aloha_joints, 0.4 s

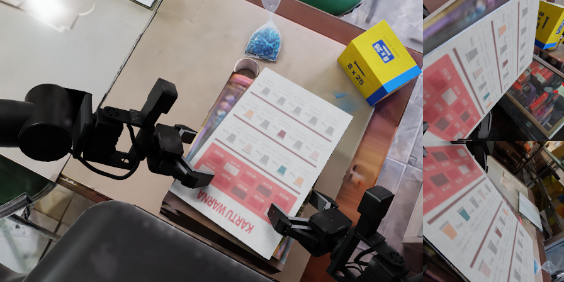R joints -26 -73 76 -124 -81 5 7, 289 -92 168, 30 83 -47, 60 -55 -58, 107. L joints -14 67 -62 -125 78 12 0, 284 66 164, 32 -82 -49, -59 -57 58, 107. Camera 158 -4 934, 20 11 -97, 48 -88 0
[-0.248, 1.177, -1.090, -2.189, 1.355, 0.203, -0.006, 1.00, -0.455, -1.273, 1.322, -2.157, -1.408, 0.090, 0.125, 1.00]

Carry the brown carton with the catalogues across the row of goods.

[-0.316, 0.957, -1.110, -2.198, 1.364, 0.284, 0.131, 1.00, -0.464, -1.349, 1.305, -2.118, -1.415, 0.057, 0.307, 1.00]
